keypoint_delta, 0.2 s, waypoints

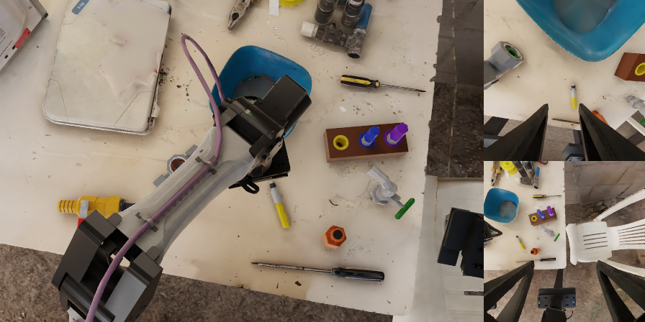R 308 682 79, 9 90 44, 98 -1 -19, 90. L 23 887 203, 7 100 2, 98 -7 20, 42. Camera 990, 0 97 24, 100 0 0

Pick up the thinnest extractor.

L531528485485503501495497495
